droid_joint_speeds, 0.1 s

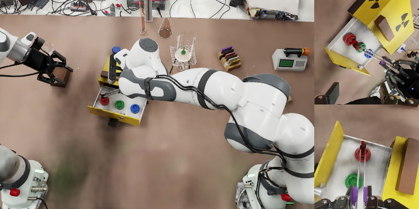R joints 79 33 -24 -98 39 143 -61, 370 122 177, 2 35 -94, 100 3 3, 22. L joints -22 -17 19 -148 -49 114 -4, 371 341 272, -14 -75 -64, 54 -60 59, 65. Camera -198 -30 1184, 44 -1 -90, 2 -100 2

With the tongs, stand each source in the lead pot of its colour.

[0.00, 0.00, 0.00, 0.01, 0.00, -0.01, 0.01, 1.00, 0.00, 0.00, 0.00, 0.00, 0.00, 0.00, 0.00, 0.27]
